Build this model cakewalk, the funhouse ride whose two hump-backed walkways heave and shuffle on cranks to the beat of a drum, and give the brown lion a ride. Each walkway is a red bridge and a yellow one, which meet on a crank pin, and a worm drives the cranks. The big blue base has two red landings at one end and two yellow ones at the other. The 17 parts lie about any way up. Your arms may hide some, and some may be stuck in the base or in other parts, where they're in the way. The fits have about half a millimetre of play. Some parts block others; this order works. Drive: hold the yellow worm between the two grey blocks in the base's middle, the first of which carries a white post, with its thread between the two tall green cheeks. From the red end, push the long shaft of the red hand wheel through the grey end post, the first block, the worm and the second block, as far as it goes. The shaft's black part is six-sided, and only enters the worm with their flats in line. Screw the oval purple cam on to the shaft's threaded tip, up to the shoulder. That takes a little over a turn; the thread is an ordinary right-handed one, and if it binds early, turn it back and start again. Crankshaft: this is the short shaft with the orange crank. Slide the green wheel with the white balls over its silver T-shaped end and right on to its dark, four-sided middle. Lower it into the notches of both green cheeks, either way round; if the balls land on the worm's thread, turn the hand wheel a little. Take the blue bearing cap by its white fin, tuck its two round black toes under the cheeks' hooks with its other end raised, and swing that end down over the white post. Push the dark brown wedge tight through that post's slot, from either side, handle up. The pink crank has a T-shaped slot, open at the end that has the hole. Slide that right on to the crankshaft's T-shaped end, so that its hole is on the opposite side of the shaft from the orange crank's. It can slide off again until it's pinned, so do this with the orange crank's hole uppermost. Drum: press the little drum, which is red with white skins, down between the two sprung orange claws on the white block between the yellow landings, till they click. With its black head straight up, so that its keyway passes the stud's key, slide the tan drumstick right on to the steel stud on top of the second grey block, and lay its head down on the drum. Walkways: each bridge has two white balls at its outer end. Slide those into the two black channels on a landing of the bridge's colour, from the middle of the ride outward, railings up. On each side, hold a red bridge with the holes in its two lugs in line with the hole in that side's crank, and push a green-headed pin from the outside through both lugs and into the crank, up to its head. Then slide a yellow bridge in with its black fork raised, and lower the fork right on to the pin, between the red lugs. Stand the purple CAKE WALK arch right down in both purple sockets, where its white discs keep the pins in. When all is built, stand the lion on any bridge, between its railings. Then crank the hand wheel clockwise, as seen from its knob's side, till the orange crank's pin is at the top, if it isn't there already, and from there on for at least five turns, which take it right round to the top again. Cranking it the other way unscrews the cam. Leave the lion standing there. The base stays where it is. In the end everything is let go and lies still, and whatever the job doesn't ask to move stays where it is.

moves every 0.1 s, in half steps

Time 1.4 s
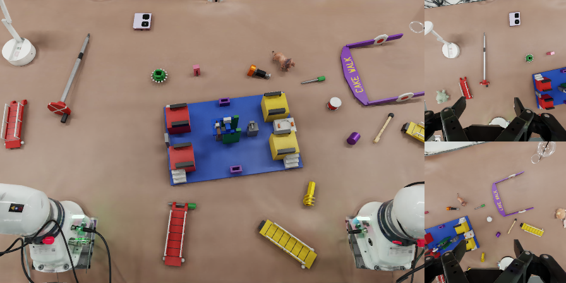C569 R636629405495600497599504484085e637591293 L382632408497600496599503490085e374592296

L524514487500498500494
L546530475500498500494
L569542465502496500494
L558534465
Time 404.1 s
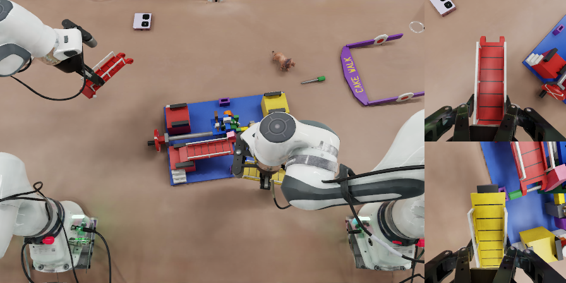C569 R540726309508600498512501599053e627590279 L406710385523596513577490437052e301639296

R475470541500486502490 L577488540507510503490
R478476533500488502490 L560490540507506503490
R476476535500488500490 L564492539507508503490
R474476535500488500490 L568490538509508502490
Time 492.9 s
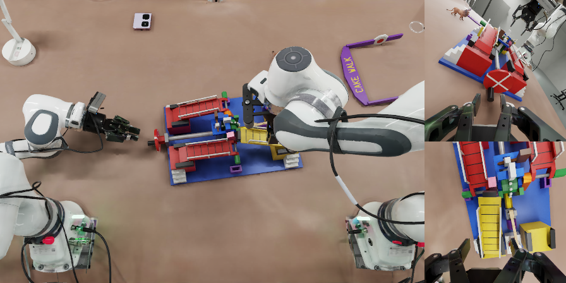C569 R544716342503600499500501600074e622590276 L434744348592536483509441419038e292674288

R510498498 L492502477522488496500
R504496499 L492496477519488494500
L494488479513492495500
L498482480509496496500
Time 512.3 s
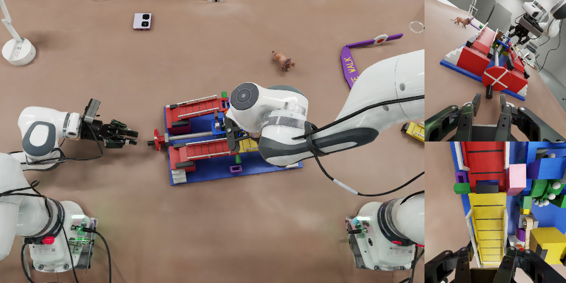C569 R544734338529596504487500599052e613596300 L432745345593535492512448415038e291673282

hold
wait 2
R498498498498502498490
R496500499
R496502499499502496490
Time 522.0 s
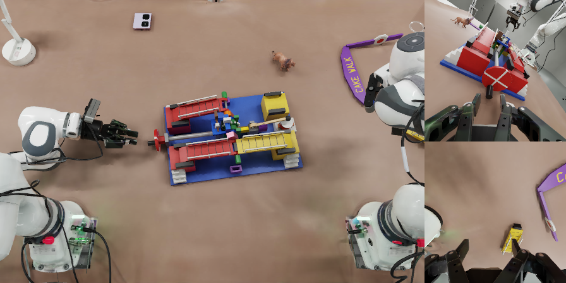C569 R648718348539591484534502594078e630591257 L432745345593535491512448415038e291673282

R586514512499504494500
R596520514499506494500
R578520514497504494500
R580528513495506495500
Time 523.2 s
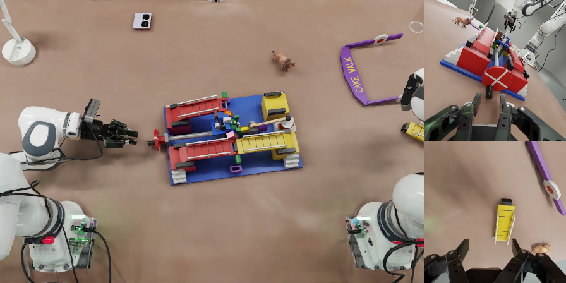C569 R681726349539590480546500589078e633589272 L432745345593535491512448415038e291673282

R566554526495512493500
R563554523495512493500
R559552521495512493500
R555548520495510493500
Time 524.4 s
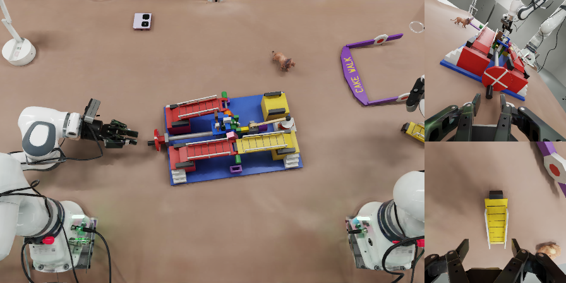C569 R692736350538589476553500585078e641590288 L432745345593535491512448415038e291673282

R525524512495500495500
R523522512497500494500
R523520512497500494500
R522520510497500494500
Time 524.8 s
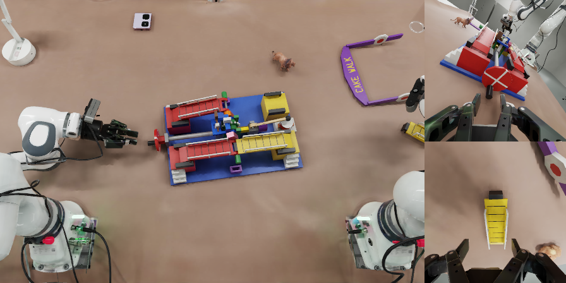C569 R692736350539589476553500585078e641590288 L432745345593535491512448415038e291673282

R522520510497500494500
R522520510497502494500
R522520510497502494500
R522520510497502494500
R522520510495500495500
R522520510495500495500
R522520510495500495500
R522520510495500495500
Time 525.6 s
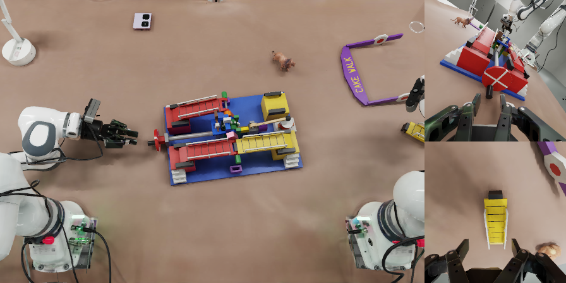C569 R692736351539589476553500585078e642590289 L432745345593535491512448415038e291673282

R527534505495500495500
R530550498
R529562491496502499505
R524566487496502501505
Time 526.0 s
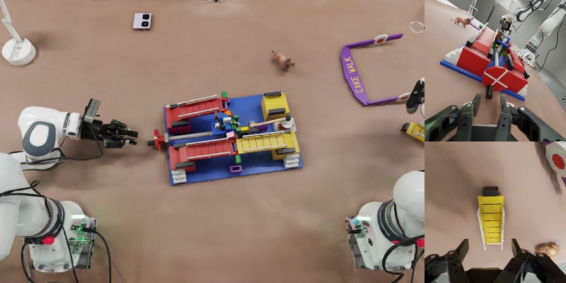C569 R696741351541588475553499585080e645592294 L432745345593535491512448415038e291673282

R522560488498502500506
R520554488
R517548491
R515544491
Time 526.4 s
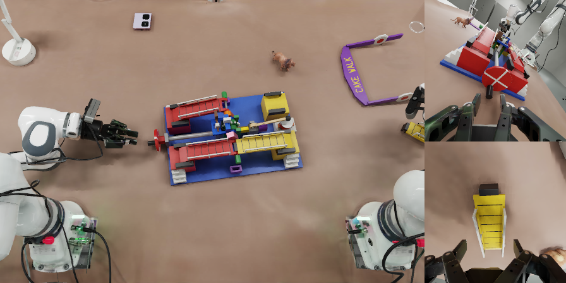C569 R699747349541588475554499584084e648594299 L432745345593535491512448415038e291673282

R511536492
R509534494
R509530494
R507528495
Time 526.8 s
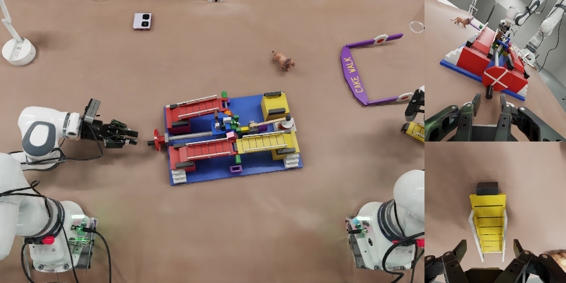C569 R700750348541588475554499584084e650595302 L432745345593535491512448415038e291673282

R507528493
R507528493
R507526493
R507526493
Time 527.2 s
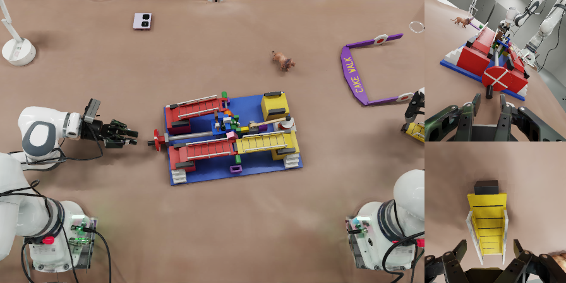C569 R701752348541588475554499584084e651595303 L432745345593535491512448415038e291673282

R503522495
R501518496
R502516498
R502514498
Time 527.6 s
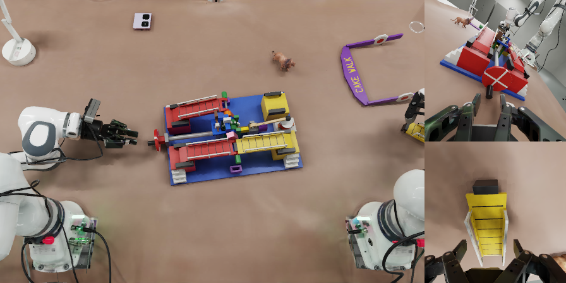C569 R702753348541588475554499584084e652596304 L432745345593535491512448415038e291673282

R501514496
R499514496
R499514496
R499514496
R499514496
R499514496
R499514496
R501510496
R502506498
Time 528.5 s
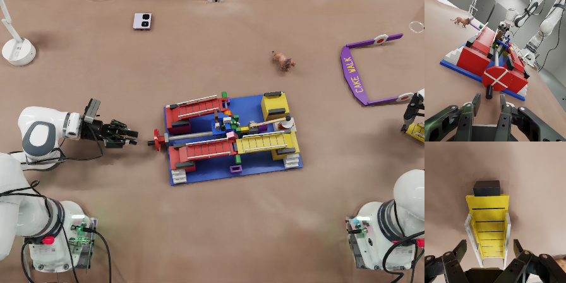C569 R701754347541588474554500584084e653597305 L432745345593535491512448415038e291673282

hold
hold
hold
hold
R500500500500500500460
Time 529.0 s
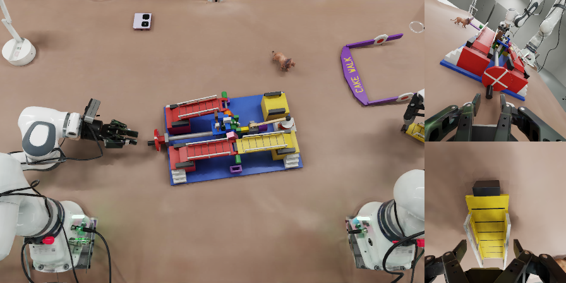C569 R702754347541588474554500584084e653597305 L432745345593535491512448415038e291673282

R500500500500500500460
R500500500500500500460
R500500500500500500460
R500500500500500500460
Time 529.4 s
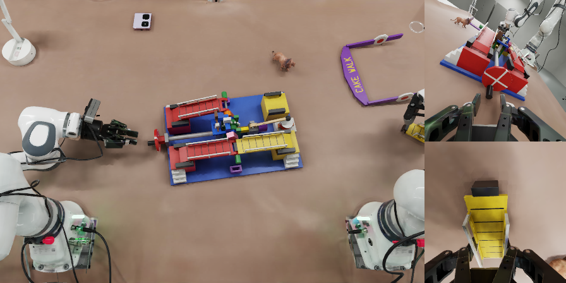C569 R702754347541588474554500584053e653597305 L432745345593535491512448415038e291673282

R500500500500500500460
R500500500500500500460
R500500500500500500460
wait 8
R500472500
R500442500
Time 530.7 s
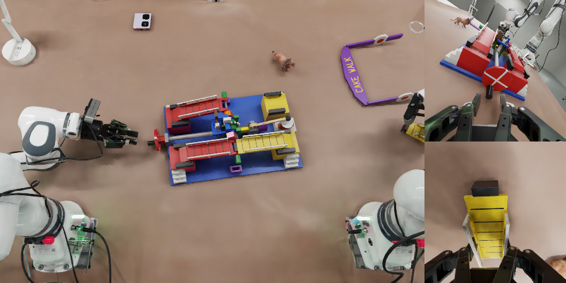C569 R702754347541588475554500584053e652596304 L432745345593535491512448415038e291673282

R482402503500496502490
R464364503499492504490
R429346501499486506490
R429376491501488506490
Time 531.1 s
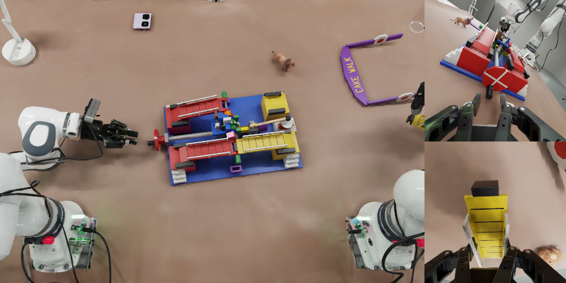C569 R700741352539589476551500586053e647593296 L432745345593535491512448415038e291673282

R405386481501484508490
R398412475500486508490
R390424478498486511490
R389430482498486511490
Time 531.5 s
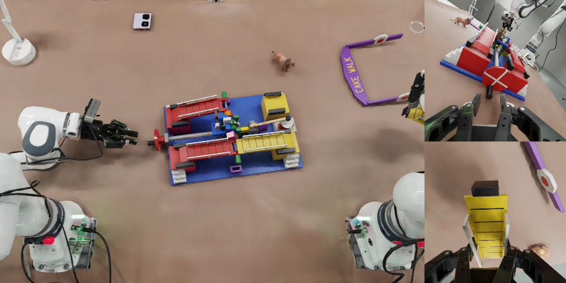C569 R688730354538590480545500589053e638589282 L432745345593535491512448415038e291673282

R415446481498488509490
R417452481500490508490
R411454482500490508490
R397452483498488511490
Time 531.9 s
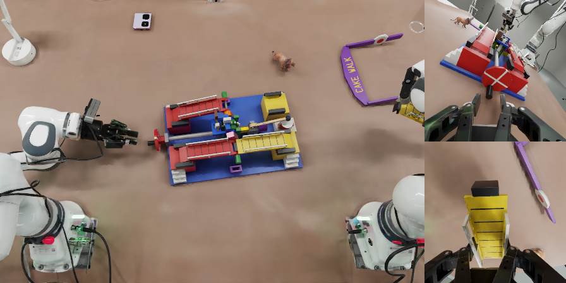C569 R677725356537591482541501591053e635589275 L432745345593535491512448415038e291673282

R415458481498490509490
R413460482500490508490
R409462482500490508490
R397462483500488508490
